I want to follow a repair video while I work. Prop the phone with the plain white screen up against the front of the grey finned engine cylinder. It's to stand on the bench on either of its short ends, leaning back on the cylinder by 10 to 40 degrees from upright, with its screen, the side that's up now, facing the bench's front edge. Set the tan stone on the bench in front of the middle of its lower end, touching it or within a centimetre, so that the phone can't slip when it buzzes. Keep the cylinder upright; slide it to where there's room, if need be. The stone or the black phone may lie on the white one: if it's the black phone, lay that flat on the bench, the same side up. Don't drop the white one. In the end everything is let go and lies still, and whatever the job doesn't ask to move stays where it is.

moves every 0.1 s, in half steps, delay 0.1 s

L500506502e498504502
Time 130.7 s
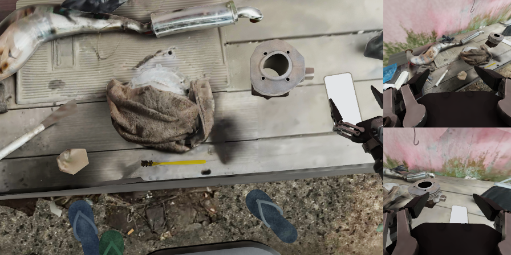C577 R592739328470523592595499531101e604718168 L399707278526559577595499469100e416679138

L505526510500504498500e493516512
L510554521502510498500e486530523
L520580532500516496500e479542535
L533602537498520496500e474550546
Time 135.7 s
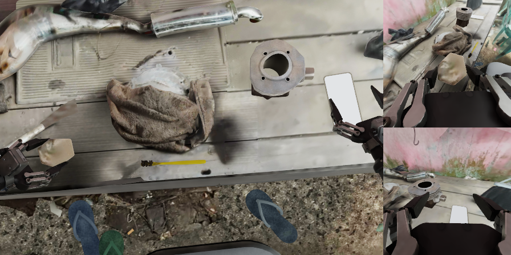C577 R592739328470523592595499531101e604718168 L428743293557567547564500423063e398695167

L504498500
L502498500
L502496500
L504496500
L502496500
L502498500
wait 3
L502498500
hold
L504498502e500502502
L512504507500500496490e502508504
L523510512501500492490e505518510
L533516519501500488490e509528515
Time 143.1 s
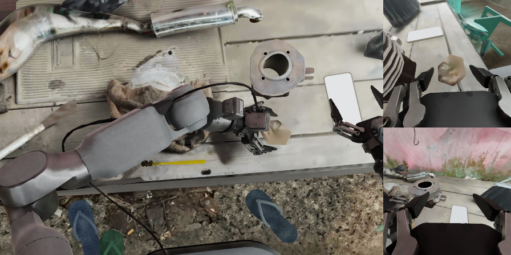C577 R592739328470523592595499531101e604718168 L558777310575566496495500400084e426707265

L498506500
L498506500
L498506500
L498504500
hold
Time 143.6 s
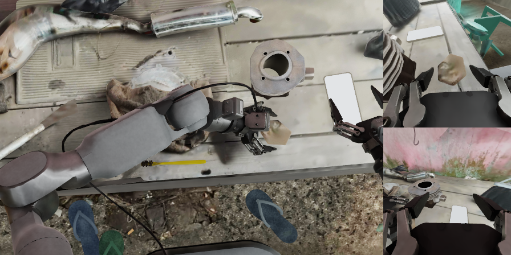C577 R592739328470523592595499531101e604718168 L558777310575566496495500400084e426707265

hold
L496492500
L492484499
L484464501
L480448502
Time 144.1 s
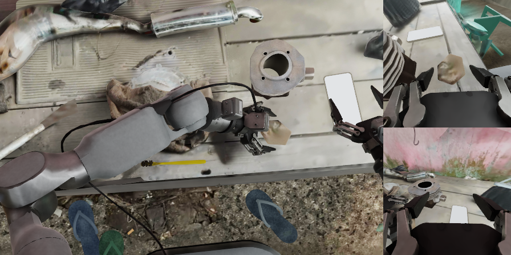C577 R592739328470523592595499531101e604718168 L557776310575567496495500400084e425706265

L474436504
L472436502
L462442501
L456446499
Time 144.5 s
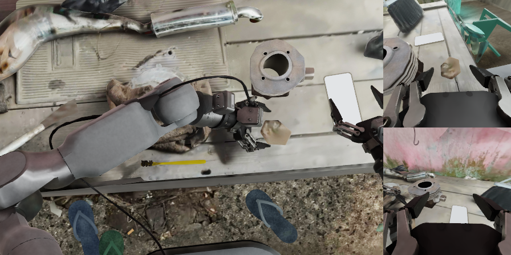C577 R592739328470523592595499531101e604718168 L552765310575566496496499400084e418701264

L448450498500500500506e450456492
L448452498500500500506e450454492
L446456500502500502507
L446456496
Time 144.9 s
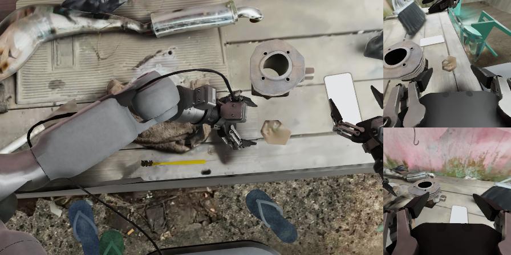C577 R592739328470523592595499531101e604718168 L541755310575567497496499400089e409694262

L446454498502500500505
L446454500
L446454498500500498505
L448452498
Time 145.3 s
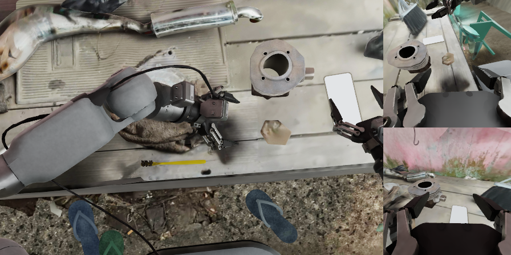C577 R592739328470523592595499531101e604718168 L530747309574567497496500400094e401688258

L450456500e463456481
L452458498e467454481
L462472497
L476480498
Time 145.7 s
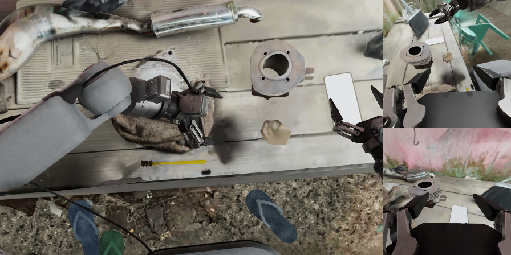C577 R592739328470523592595499531101e604718168 L521739309575566497496500400097e395681253

L492488497
L496494500
hold
hold
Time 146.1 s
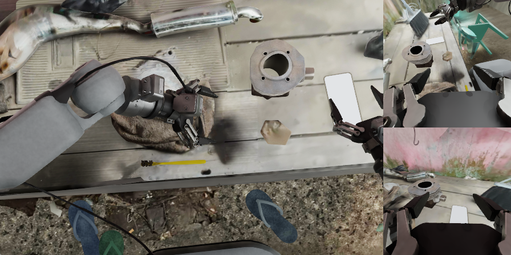C577 R592739328470523593595499531101e605717169 L519738309575566497496500400097e393679252

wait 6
Re504498500
R500498504498498502500e518492503
R499496508498496504500e537484509
R501498510496496504500e553476514
R499500512492494505500e569466521
R497502516488492505500e582456530
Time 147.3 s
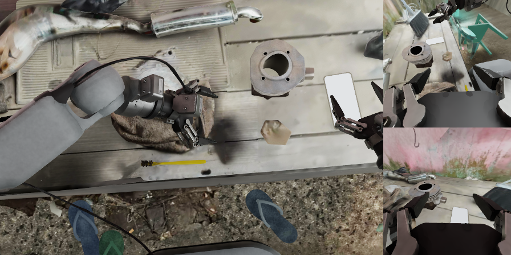C577 R592737330467524591594502533101e612713171 L519738309575566497496500400097e393679252

R497506518486492505500e591444539
R495512518482492505500e595434547
R493520517478490504500e596422558
R493524517474492504500e595412570
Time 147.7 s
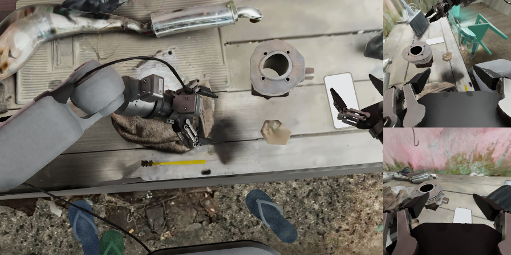C577 R591737334461532586592511538101e630702180 L519738309575566497496500400097e393679252

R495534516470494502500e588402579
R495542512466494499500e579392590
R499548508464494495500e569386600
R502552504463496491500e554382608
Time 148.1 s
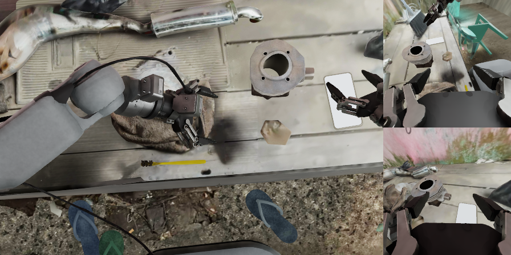C577 R590743338456548576590522538101e647682197 L519738309575566497496500400097e393679252

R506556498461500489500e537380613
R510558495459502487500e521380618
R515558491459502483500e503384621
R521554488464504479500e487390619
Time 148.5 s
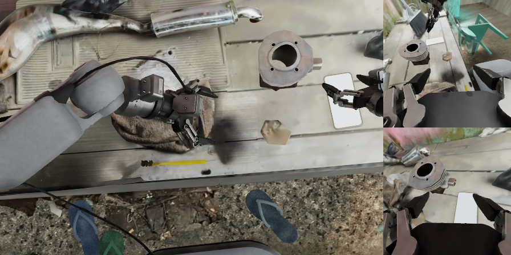C577 R591753338461570559592525530101e654658220 L519738309575566497496500400097e393679252

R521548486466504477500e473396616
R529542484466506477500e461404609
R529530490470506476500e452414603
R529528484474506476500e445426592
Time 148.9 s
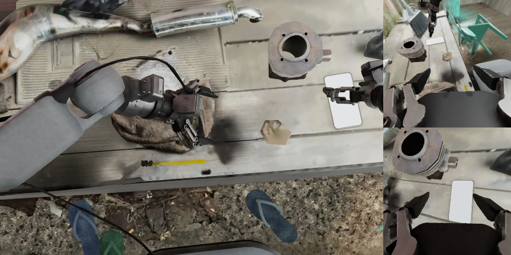C577 R595761336475588541596518520101e649637243 L519738309575566497496500400097e393679252

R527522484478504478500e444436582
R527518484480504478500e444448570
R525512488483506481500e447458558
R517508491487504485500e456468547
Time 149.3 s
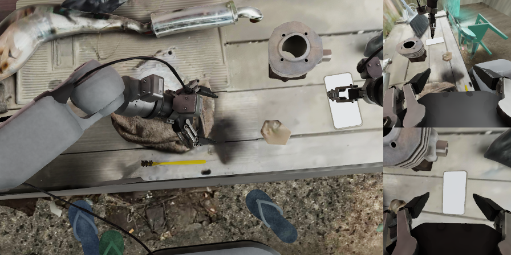C577 R600765333490596528599506514101e638625259 L519738309575566497496500400097e393679252

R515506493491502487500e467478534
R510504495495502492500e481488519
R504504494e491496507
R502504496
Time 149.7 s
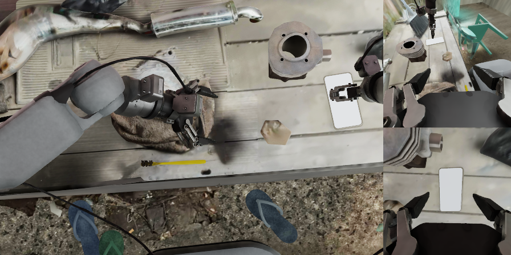C577 R601765333497597523599500512101e632620265 L519738309575566497496500400097e393679252

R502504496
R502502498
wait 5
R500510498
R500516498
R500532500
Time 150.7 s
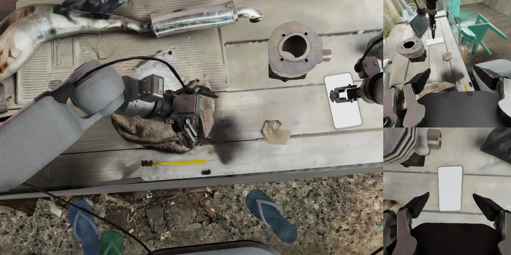C577 R602767332498598522599500512101e631621266 L519738309575566497496500400097e393679252

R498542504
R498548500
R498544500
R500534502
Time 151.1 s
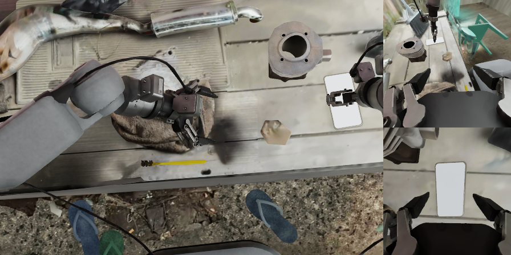C577 R602775332498597522599500512101e630626270 L519738309575566497496500400097e393679252

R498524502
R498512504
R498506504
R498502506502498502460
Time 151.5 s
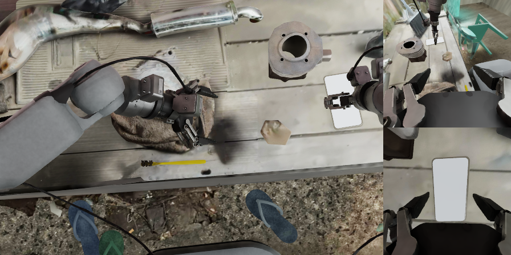C577 R602779332498598522599499512101e629629272 L519738309575566497496500400097e393679252

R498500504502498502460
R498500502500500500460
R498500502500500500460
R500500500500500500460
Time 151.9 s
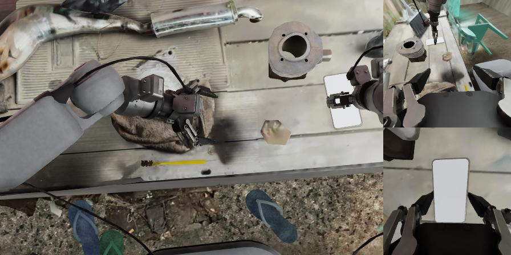C577 R602779332497597522599500513081e629629272 L519738309575566497496500400097e393679252

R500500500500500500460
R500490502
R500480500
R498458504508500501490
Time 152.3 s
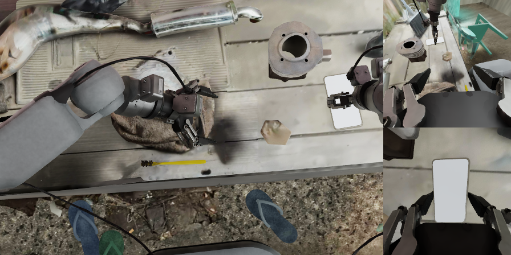C577 R602779332498598521599500513081e630628271 L519738309575566497496500400097e393679252

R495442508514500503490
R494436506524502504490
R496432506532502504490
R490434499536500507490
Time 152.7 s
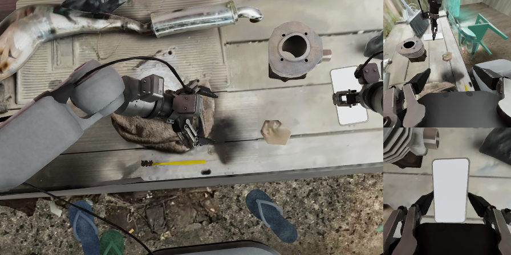C577 R603768333497594533599499512081e635624262 L519738309575566497496500400097e393679252

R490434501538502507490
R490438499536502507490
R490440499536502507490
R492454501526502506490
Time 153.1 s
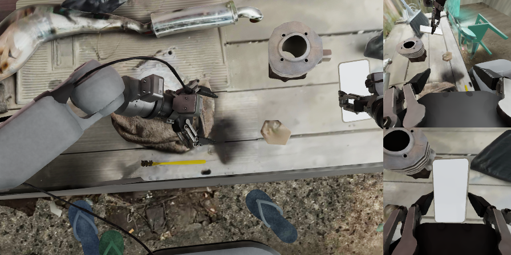C577 R603756333495582557599499511081e644624247 L519738309575566497496500400097e393679252

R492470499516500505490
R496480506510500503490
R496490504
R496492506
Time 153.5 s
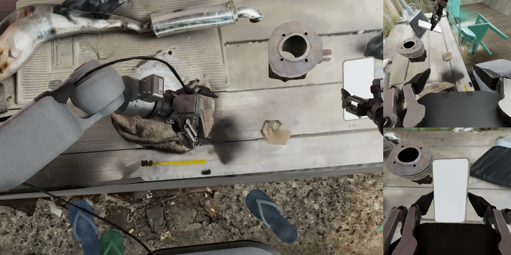C577 R602752332494577564600500510081e645623242 L519738309575566497496500400097e393679252

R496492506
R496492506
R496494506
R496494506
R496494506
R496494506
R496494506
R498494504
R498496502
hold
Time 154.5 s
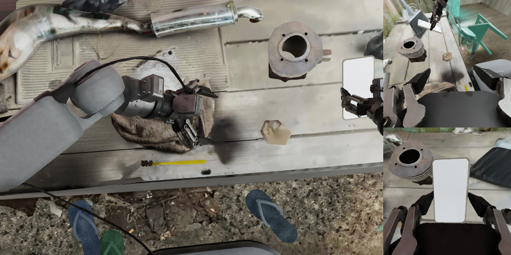C577 R602751333493576565600500510081e646624241 L519738309575566497496500400097e394680253

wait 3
L520516506e513510515
L569556513e547534546
L625602514e589564573
L659628498e616580579
L653620488e617574565
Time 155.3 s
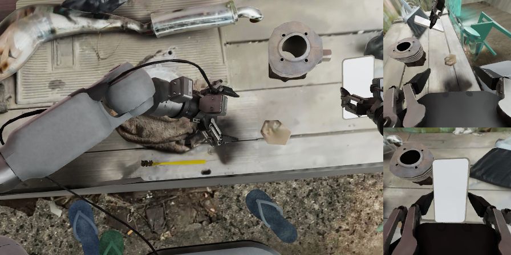C577 R602751333493576565600501510081e646623241 L536750312575566498496501400097e404686261

L606584484e585550539
L543540493e537522515
L506512502
L498504504
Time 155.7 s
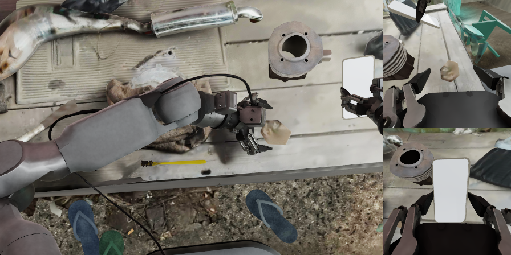C577 R602751333493576565600501510081e646623241 L554763309575566496496499400097e418695269

hold
hold
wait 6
L504508500
L506516500
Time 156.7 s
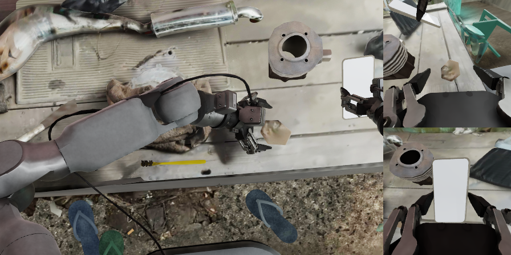C577 R602751333493576565600501510081e646623241 L553764310575566497496500400097e419696269

L512536497
L516550497
L516552497498500502495
L514546499500500502495
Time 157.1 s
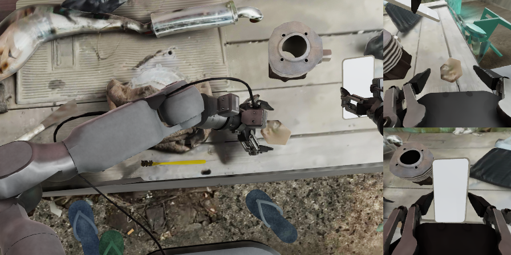C577 R602751333493576565600501510081e646623241 L556770310575566497496500400097e422698269

L510534499
L508526497
L506516498
L504508498
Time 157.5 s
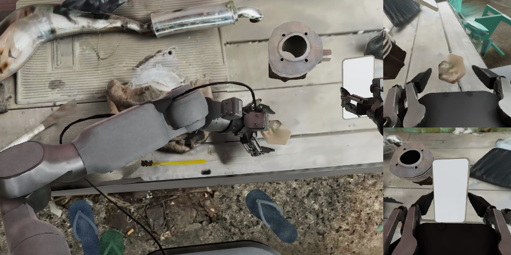C577 R602751333493576565600501510081e646623241 L558777310574567497496500400093e425701269

L502504498498500500460
L502502498498500500460
L502500496500500500460
L502498496500500500460
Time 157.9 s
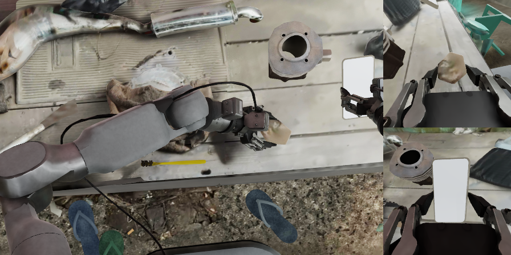C577 R602751333493576565600501510081e646623241 L558778310574567497496500400063e425701269

L502498496500500500460
L502498498500500500460
L502498498500500500460
L502492498
L504486500
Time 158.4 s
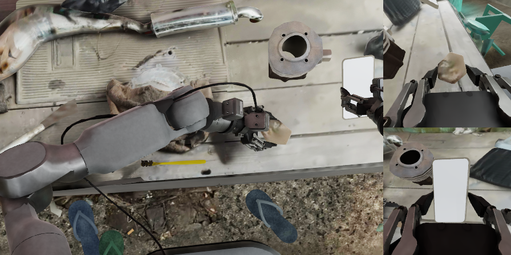C577 R602751333493576565600501510081e646623241 L558778310574567498497500400063e425701269

L513478509
L523470520500498498490
L536470531500496496490
L538478533500494498490
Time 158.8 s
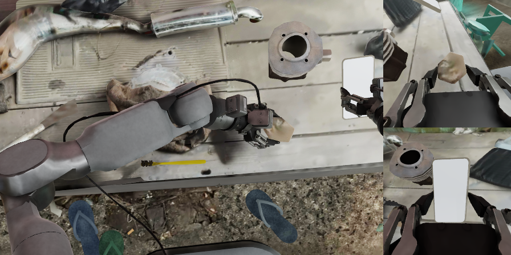C577 R602751333493576565600501510081e646623241 L560775312574567498498500400063e427701271

L530484530
L524484524
L520486522500496498490
L519488517
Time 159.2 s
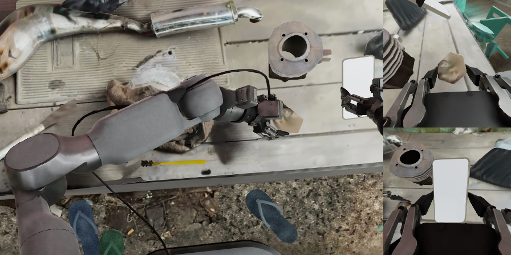C577 R602751333493576565600501510081e646623241 L565773318574567500500500400063e432701273

L517490513e513490513
L515492509e513488513
L511492511
L512490507500498500490
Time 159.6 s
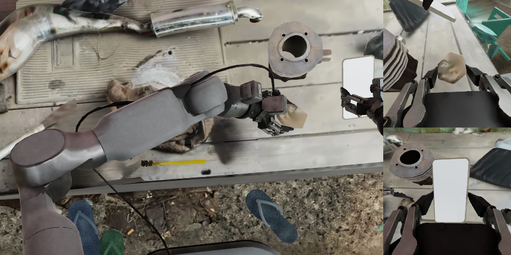C577 R602751333493576565600501510081e646623241 L567773320574567501502500400063e434700275

L512490507
L513488507
L513488507
L508490505
